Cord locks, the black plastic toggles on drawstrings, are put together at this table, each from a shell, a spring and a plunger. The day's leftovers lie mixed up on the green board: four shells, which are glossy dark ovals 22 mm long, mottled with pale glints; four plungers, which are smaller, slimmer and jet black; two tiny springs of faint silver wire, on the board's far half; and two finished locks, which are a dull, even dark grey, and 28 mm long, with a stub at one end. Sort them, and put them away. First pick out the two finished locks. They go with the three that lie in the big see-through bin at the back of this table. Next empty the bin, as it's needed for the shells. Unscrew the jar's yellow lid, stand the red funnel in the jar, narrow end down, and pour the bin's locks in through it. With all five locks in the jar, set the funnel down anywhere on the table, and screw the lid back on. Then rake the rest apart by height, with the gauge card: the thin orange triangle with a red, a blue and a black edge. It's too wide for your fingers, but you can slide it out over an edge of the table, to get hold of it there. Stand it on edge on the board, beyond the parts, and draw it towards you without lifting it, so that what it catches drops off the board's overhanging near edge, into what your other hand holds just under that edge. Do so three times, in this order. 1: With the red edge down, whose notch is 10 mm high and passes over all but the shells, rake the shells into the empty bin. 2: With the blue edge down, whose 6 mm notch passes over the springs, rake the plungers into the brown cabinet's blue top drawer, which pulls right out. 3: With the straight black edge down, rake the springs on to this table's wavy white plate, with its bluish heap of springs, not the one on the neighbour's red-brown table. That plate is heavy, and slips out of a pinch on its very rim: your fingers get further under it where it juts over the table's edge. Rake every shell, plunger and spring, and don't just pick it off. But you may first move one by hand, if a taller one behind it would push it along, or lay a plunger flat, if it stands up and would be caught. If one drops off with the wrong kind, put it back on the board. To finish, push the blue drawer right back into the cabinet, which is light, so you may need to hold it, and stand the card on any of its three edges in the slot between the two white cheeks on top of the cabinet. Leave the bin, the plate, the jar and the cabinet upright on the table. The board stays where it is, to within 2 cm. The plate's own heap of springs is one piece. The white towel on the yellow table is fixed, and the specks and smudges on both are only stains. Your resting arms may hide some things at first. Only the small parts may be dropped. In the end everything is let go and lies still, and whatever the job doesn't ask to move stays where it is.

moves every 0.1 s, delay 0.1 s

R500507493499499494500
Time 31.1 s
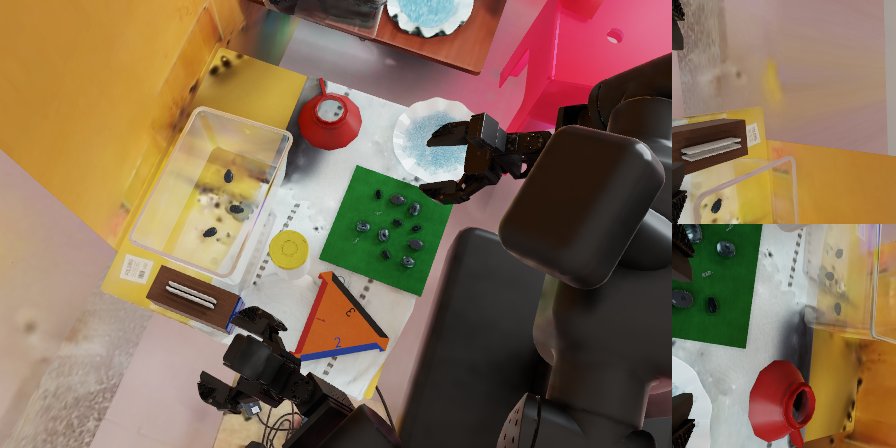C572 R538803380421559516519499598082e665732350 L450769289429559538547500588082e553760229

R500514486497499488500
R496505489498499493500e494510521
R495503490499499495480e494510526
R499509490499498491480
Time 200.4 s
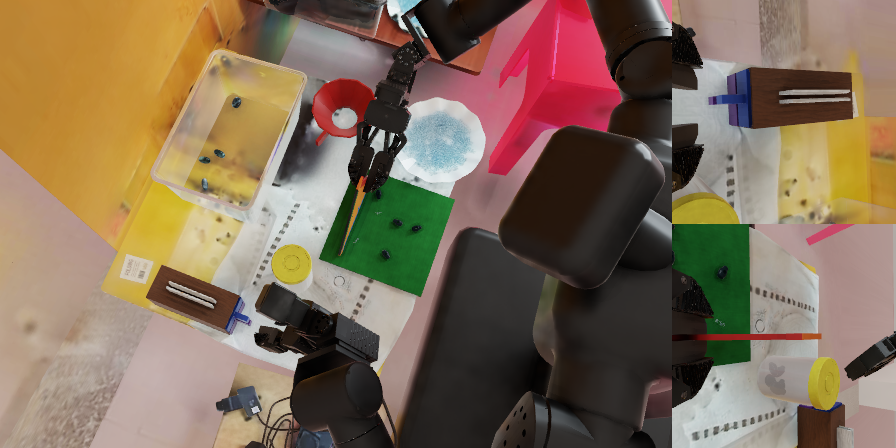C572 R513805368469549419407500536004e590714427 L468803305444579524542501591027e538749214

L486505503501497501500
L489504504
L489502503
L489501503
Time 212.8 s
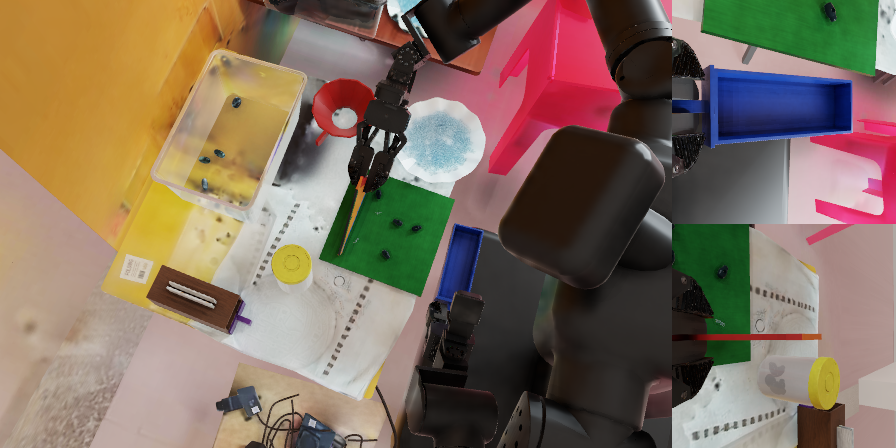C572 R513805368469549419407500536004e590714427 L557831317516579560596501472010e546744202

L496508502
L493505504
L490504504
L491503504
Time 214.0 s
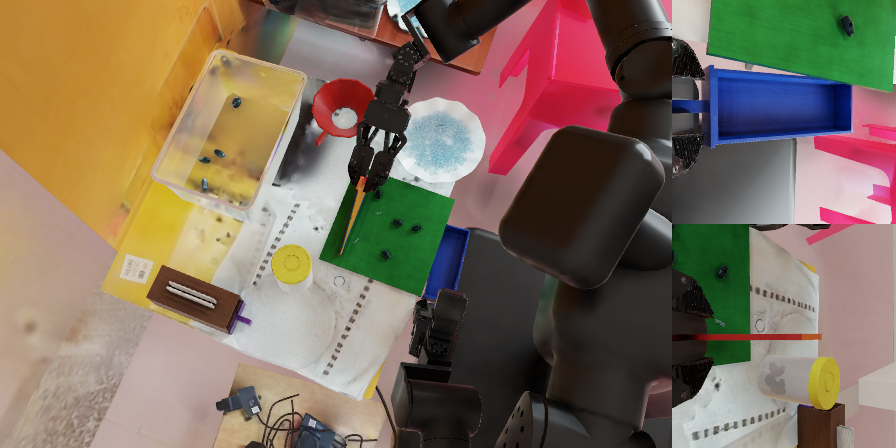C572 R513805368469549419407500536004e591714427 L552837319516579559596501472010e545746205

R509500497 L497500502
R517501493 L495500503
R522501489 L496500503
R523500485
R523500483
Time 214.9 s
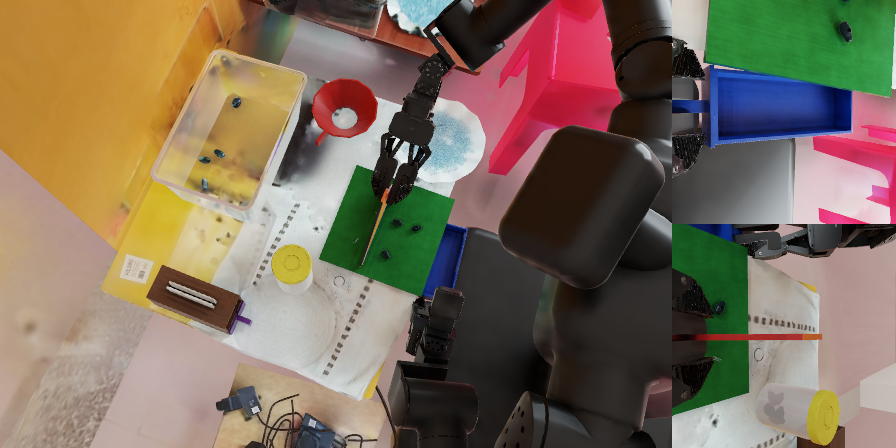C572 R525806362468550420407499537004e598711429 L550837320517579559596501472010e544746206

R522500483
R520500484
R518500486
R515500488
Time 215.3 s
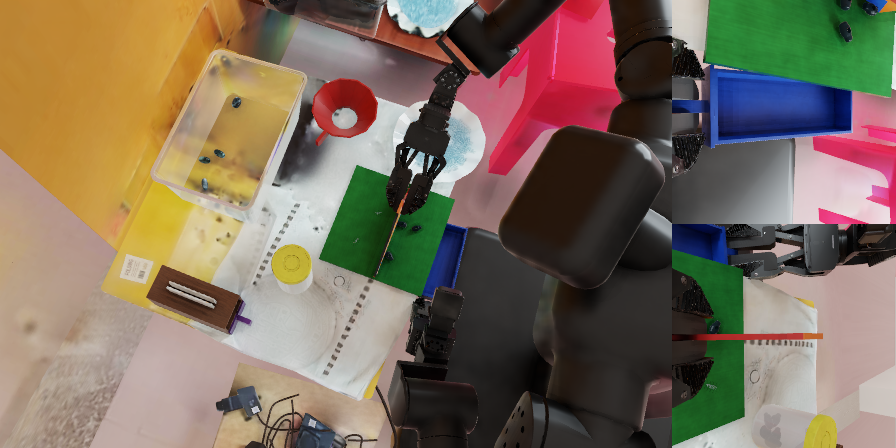C572 R531806357468550420407499537004e601710430 L550837320517579559596501472010e544746206

R511500492
R509500493
R510500493
R511500492
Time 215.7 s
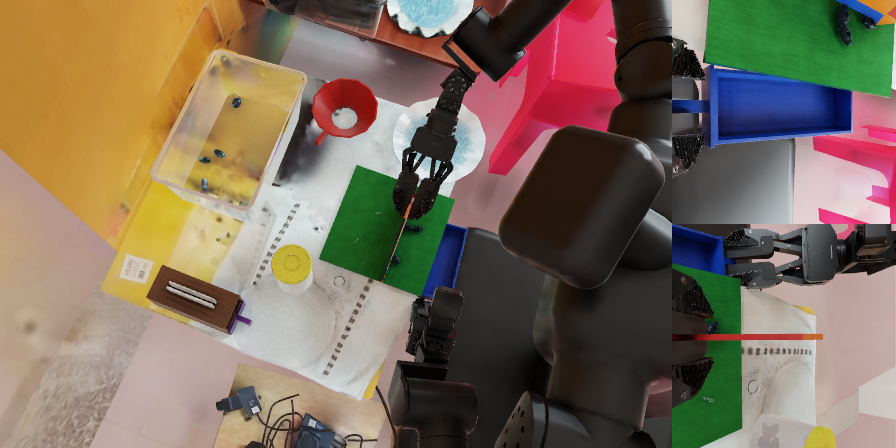C572 R534806355468550419407499537004e603709430 L550837320517579559596501472010e544746206

R510500492
R510500492
R509500493
R507500495
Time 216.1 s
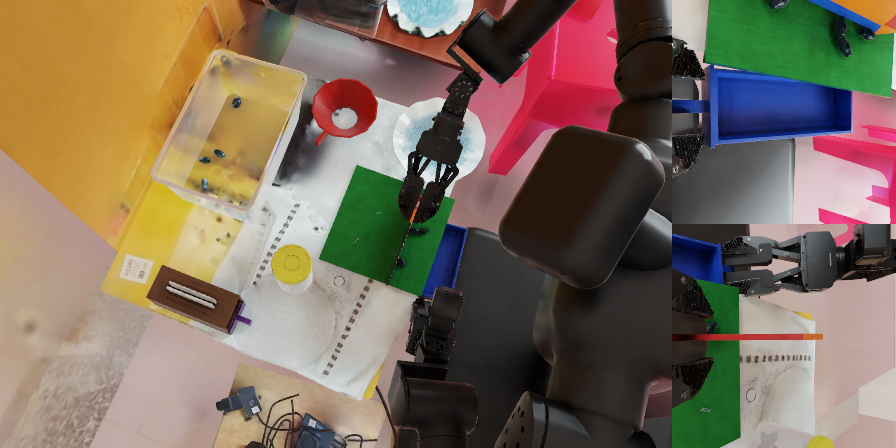C572 R537806353468550419407499537004e604709430 L550837320517579559596501472010e544746206

R505500497
R504500497
R504500497
R504500497
R504500497
R504500497
R504500497
R504500497
R504500497
R504500497
R504500497
R504500497
R509499494 L501501502
R515499490 L502503504
R517499488 L502502503
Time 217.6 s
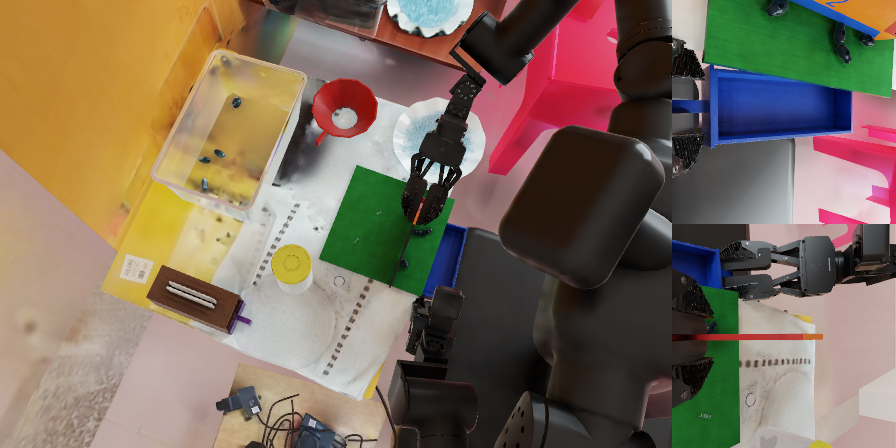C572 R539806352468550420407499537004e605708430 L550837321517579559596501472010e544746206

R516499488
R516499488
R515499489
R511499492
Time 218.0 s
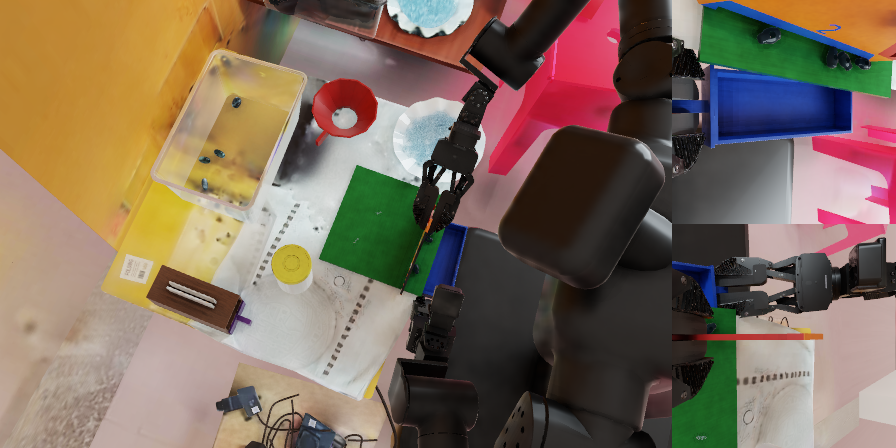C572 R544806348468550420407499537004e607708430 L551837321517579559596501472010e544747207

R510498494
R510498494
R509498494
R508498494
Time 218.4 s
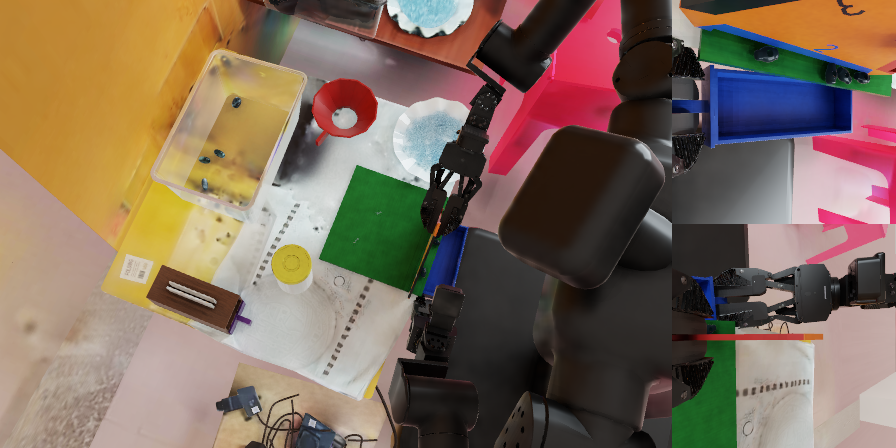C572 R547806347468550419407500536004e609707430 L551837321517579559596501472010e544747207

R509498495
R509498495
R506498495
R503498496
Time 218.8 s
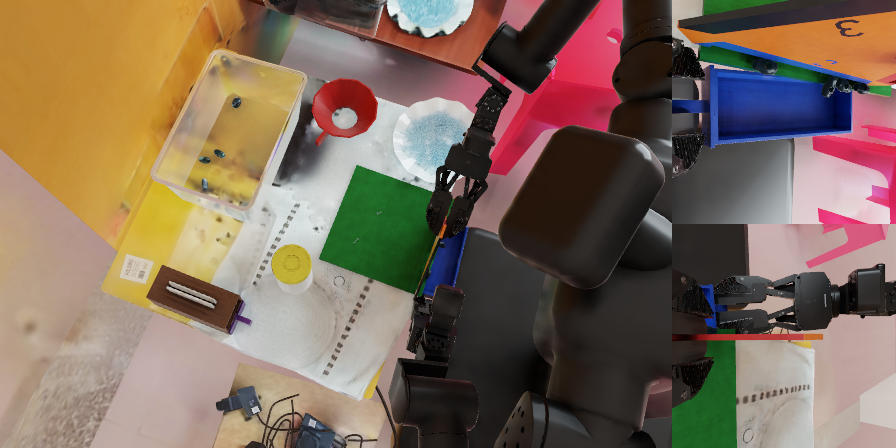C572 R550806346468550419407500536004e610707430 L551837321517579559596501472010e544747207

R502498497
R502498497
R502498497
R502498497
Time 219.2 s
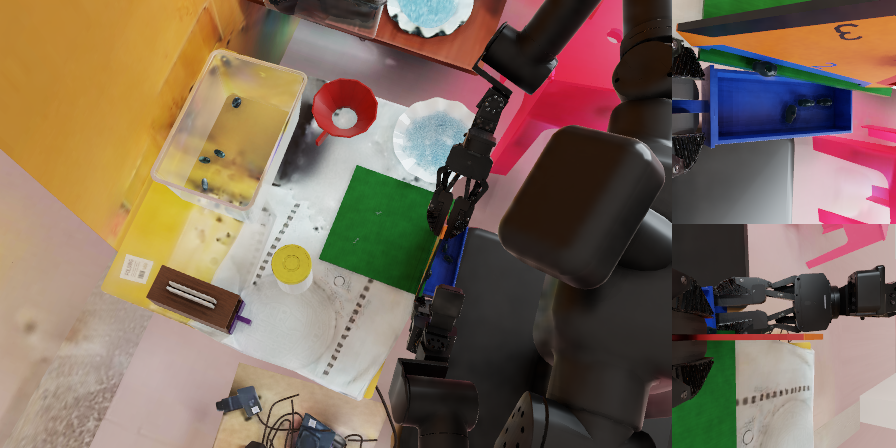C572 R550806346468550419407500536004e610707430 L551837321517579559596501472010e544747207

R501498498
R500498499
R500498499
R499498499
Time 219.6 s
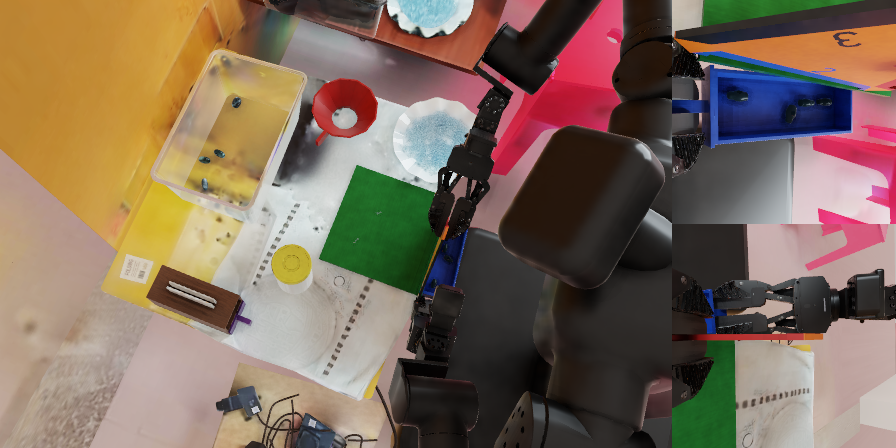C572 R551806345469550419407500536004e610707430 L551837321517579559596501472010e544747207

R499498499
R498498500
R498499500
R498498500
R497498500
R494484502 L508500495
R491469505 L517500490
R486460505 L524499488
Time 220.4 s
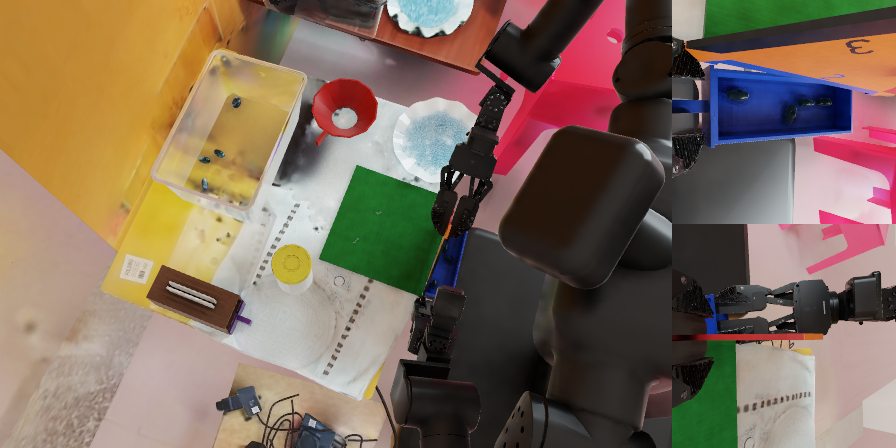C572 R552803346470551419407502536004e612705430 L552837320516579559596502472010e545747206

R488473502 L516498493
R475472507 L509477497
R462464515 L505456499
R449458516500501504496 L499447498501497500491
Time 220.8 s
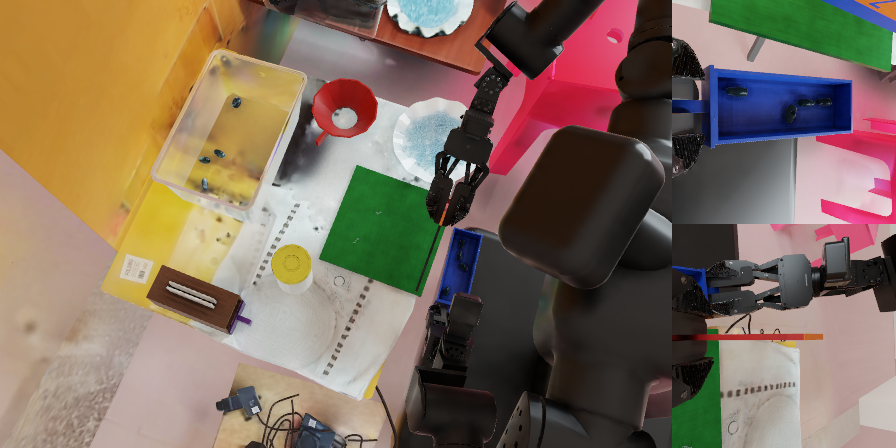C572 R546792349471551419407503536004e616699431 L558832316516579559596501472010e547744202

R448461513500501503496 L491449494500493500491
R453470505500502503496 L486469491500490500491
R457478499500503503496 L485486491501489501491
R462482496500503502496 L485496487500488500491
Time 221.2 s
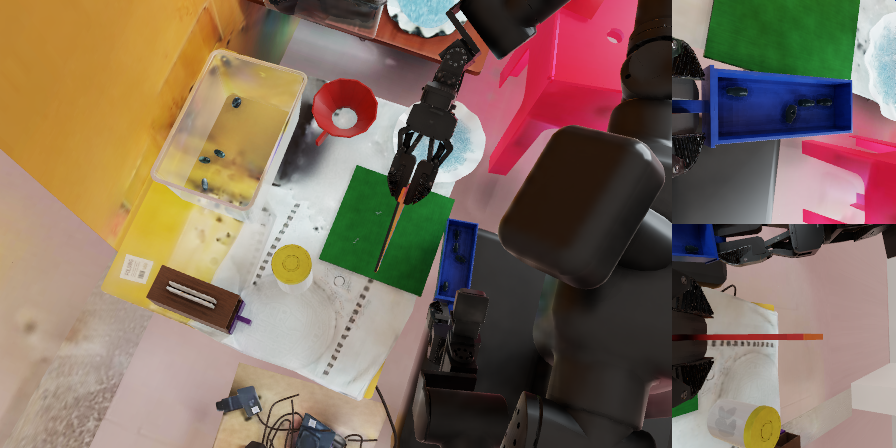C572 R528780353468550420408502539004e613697431 L554816314509579560598502483010e547739196

R473486497500502502496 L492496493500493499491
R472490494500503502496 L491498492500493500491
R466492491500505502496 L487498491501489500491
R461489488500505503496 L486499488500488499491
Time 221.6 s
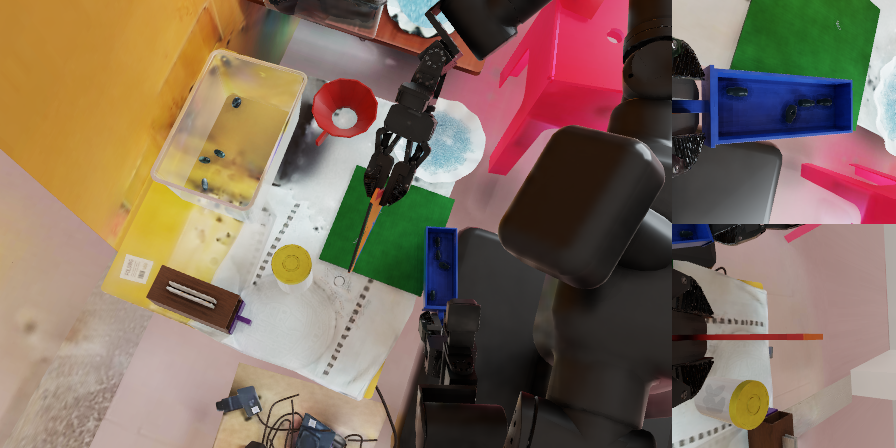C572 R517777351464550422410502543004e607699432 L549815310501579561600502496010e550735192

R473492493500503502496 L491499492500493499491
R473493491500503502496 L490499492500493500491
R466494489500505501496 L487498490500489500491
R462491485500505502496 L485499488500488500491
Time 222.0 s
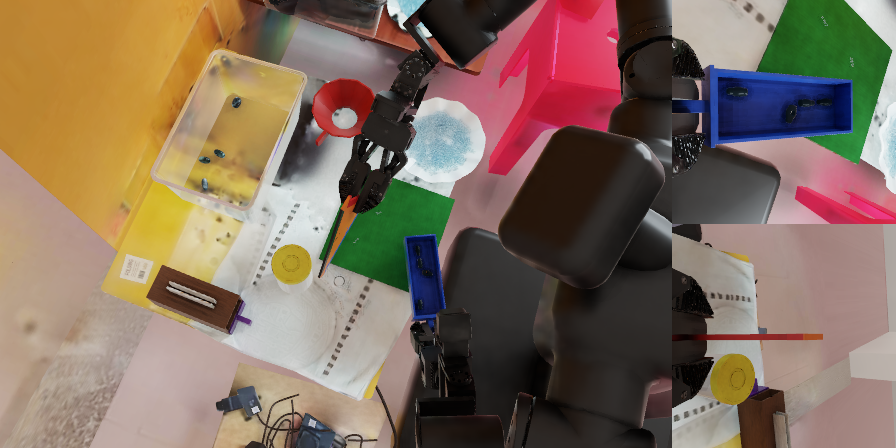C572 R506777347459551424413501549004e599701431 L544815306493579560599501510010e552732189

R473492491500504502496 L491499493501493500491
R474493491499504502496e478498497 L491499492500493500491
R467494489500505501496e472499495 L487500489500489500491
R463494485500505501496 L484499488500488500491
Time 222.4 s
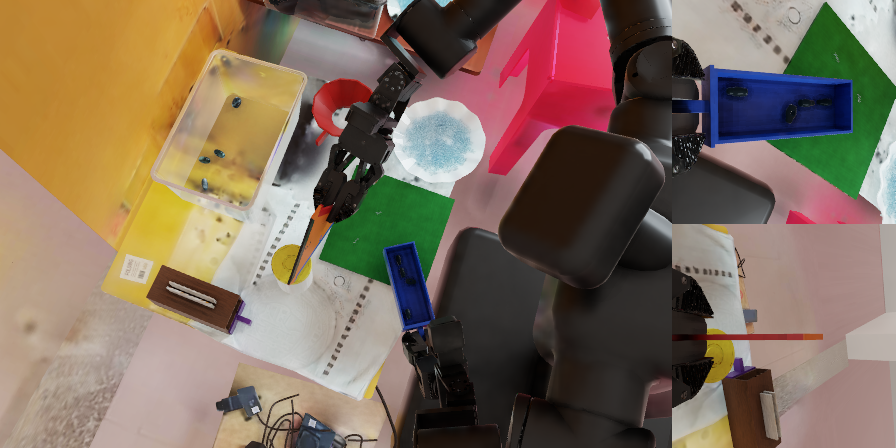C572 R495776343453550427416501554004e589703430 L539815302484579559597502523010e554729187

R474493490500504502496 L491501491500493499491
R474493491500504502496 L490500491500493500491
R467494489499505501496 L486500489500489500491
R461491484499505502496 L485500488500488500491
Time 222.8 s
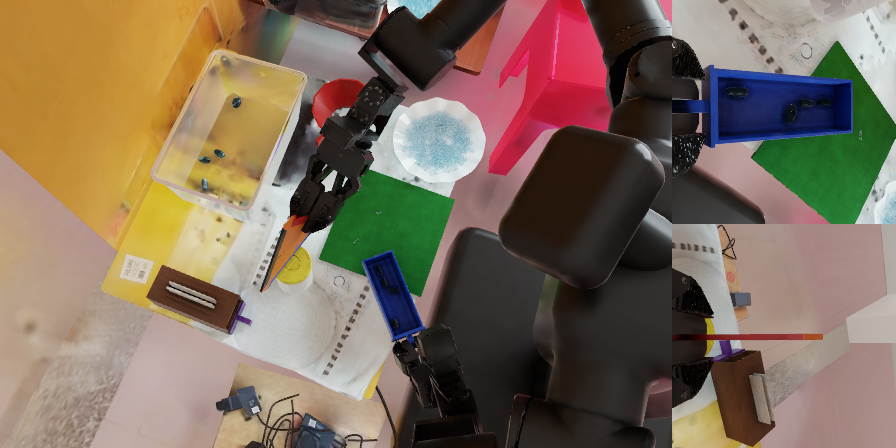C572 R484776338449551430420501560004e580704427 L534814298477579557593501536010e555726185

R473492491500504502496 L491500492500493499491
R474492491500504502496 L490500491500493499491
R466493489500506501496 L485500489500489500491
R462491484499506502496 L484500487500488500491e508497497
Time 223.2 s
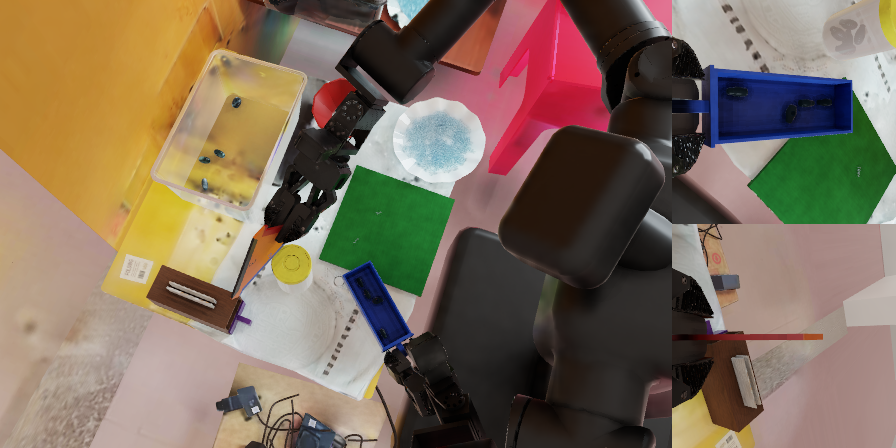C572 R473776334444551434424501565004e571706423 L529814294470579553587501549010e556725184

R473491491499504502496 L491500492500493500491
R474493492500504501496 L489500492500492500491
R467494489500505501496 L485500490500489500491
R462490484499505502496 L483500489500488501491
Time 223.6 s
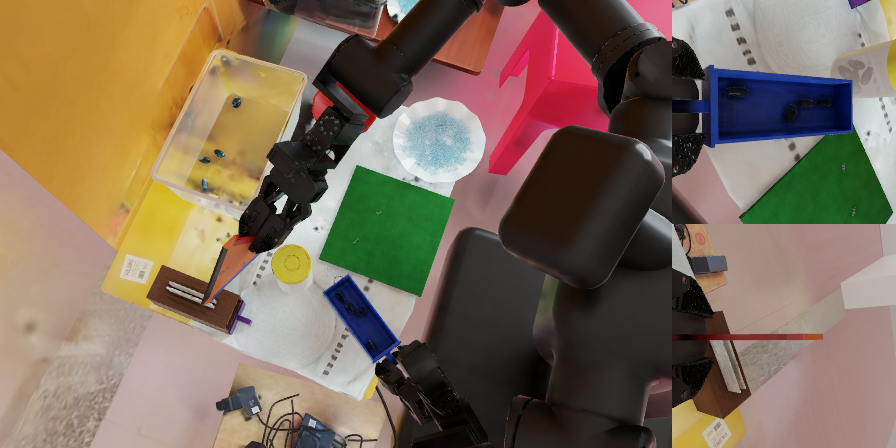C572 R462775329440551438428501570004e563708418 L524814289463579548580501560010e558724183

R472491492499504502496 L490500493501492500491
R473493492500505501496 L487501495501492500491
R467494489500506501496 L481502494501490501491
R463491483499506502496 L477501494501488502491
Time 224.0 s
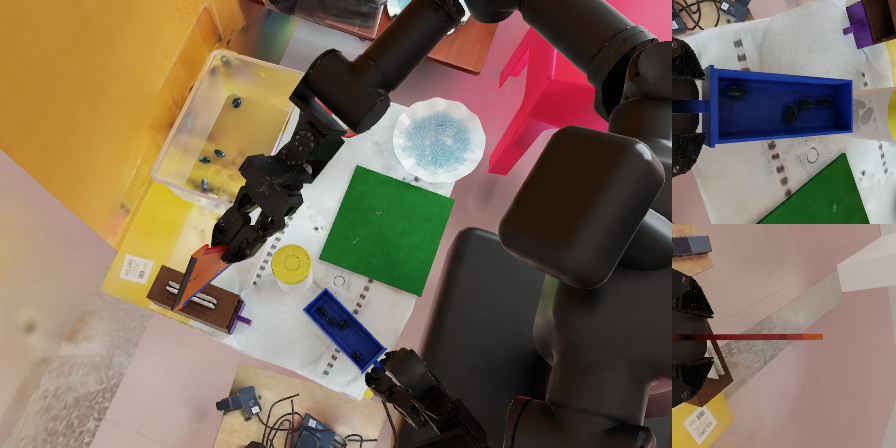C572 R451775325436551442433500574004e554709412 L518815286456579543571501570010e560724183

R474492491499505501496 L485501496501492501491
R475493491499504501496e484497483 L481503501502493502491
R467493489499505501496 L472505503503490503491
R464491486500505501496 L468505504503489504491
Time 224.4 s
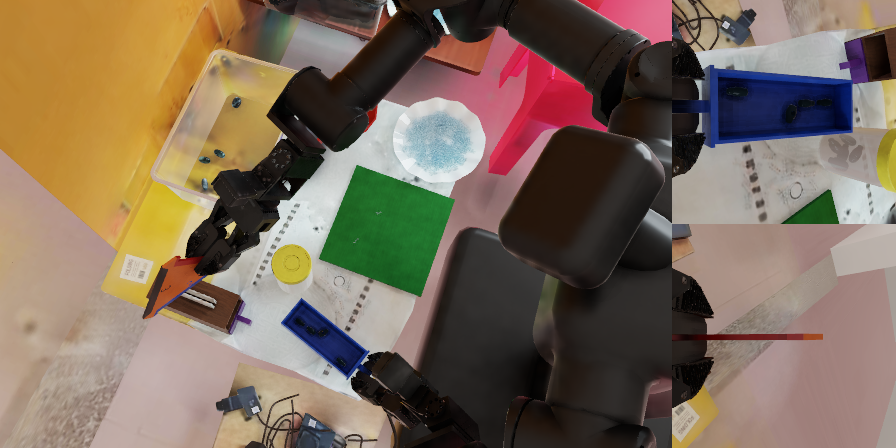C572 R440774320432551446438501579004e547710404 L511816285449577538561501579010e563728185

R473492492500505501496 L476503503502493503491
R481498497499504502496 L480504504502496503491
R486504497499502501496 L481506505502496503491
R490507496499502501496 L484506506502497503491
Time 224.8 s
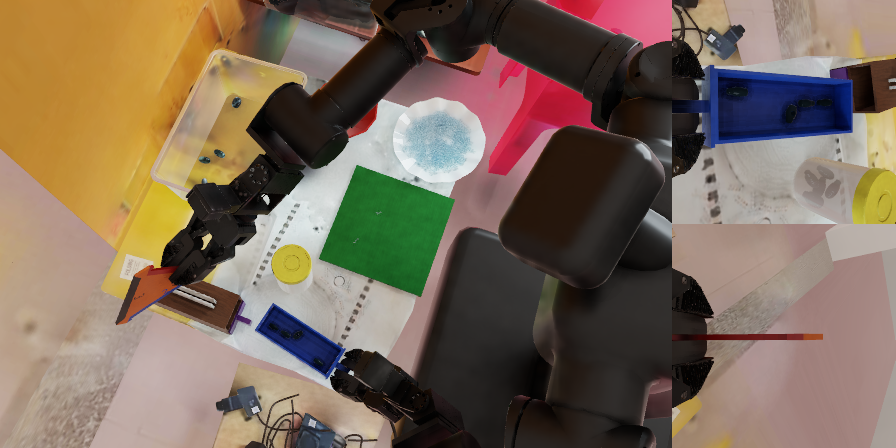C572 R431775317430551450442500582004e541711396 L501818286442573535553502585010e566735189

R491504496 L488505505502498503491
R493504497 L490504504502499502491
R493502497 L492504503502499501491
R494500497 L492503503
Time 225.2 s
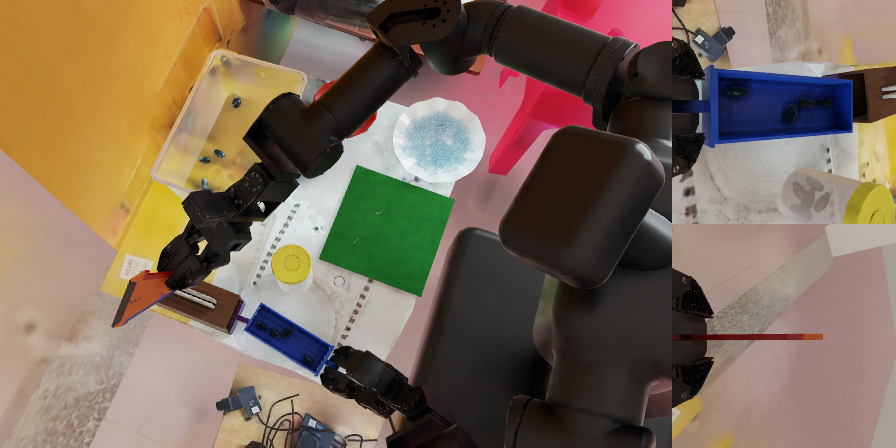C572 R429779316429550451443500582004e540714392 L497820287439571535551502586010e567738192

R494500498499501501496 L493503503501499502491
R494500497 L493502503
R494500496 L494503503501499501491
R496498497 L495501502
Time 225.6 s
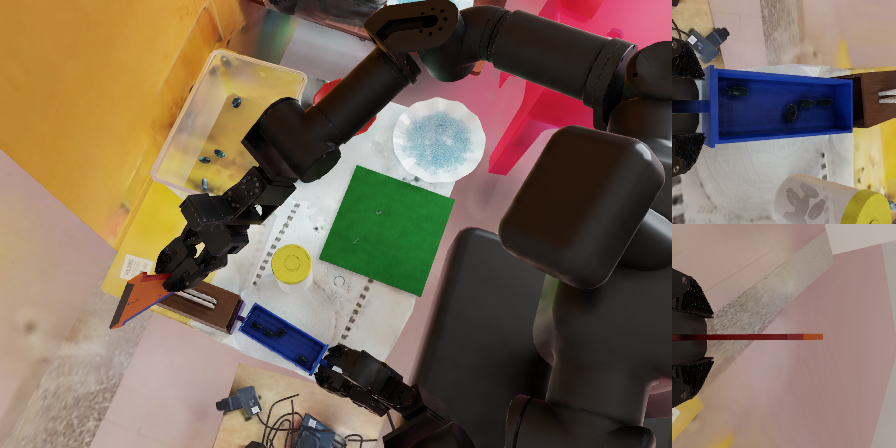C572 R427781315428550451444500583004e540715390 L494822288437569535550502587010e567740194

R497496498 L498500502
R497495499
R497495499
R498495498
R498495498
R498495498
R498494498
R498494498
R497494498
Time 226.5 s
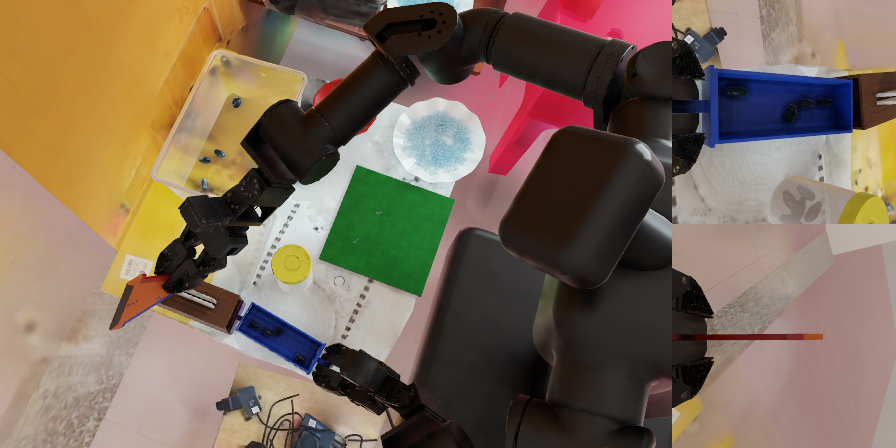C572 R427782315428550451444500583004e539715389 L493822288436569535549502587010e567741194

R497495499
R497495499
R497494499
R497494499
R497495498
R497497498 L497501501
R497499498 L494502503501500501491
R498501498 L493503504
R498501499 L493503503501500502491
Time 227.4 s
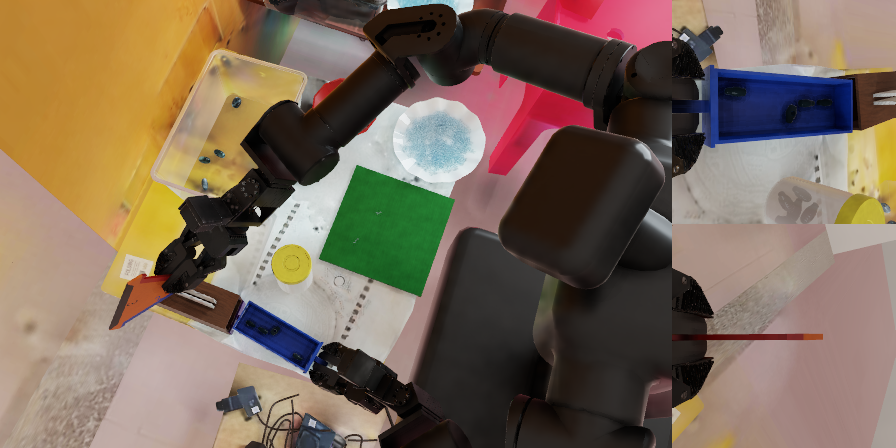C572 R427783315428550451444500583004e539716389 L491822289436568536549501587010e567742195

R497501498 L492502503
R497501498 L493503503
R499500498 L495502502
L498503499
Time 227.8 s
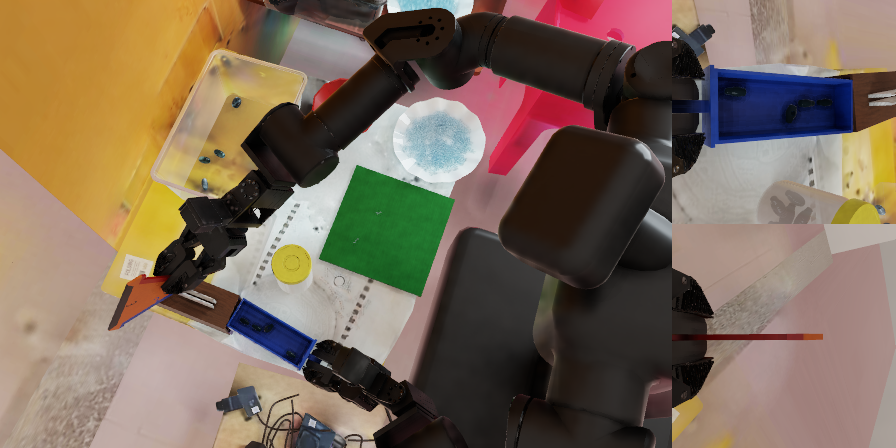C572 R426784315428549451444500583004e539717388 L488823290434566536549501587010e566743197

L499503498
L499503498
L499503498
L500503498
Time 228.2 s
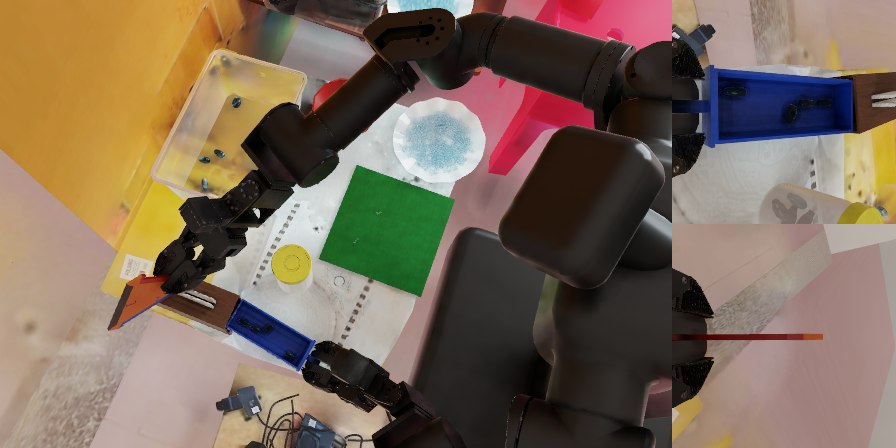C572 R426784315428549451444500583004e539717388 L488824290434566536549501587010e566744197

L501498501499498498491
L501493504497496495491
L501489507497495493491
L500488508497495493491
